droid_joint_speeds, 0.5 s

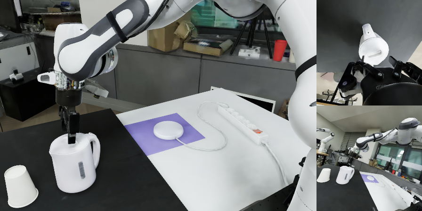R joints -8 49 42 -96 -26 134 -52, 589 352 195, -7 19 -98, -100 -3 6, 88. Camera -142 438 650, 78 -44 -45, -49 -87 0

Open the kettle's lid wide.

[0.13, -0.04, -0.07, 0.02, 0.06, 0.02, 0.33, 0.00]
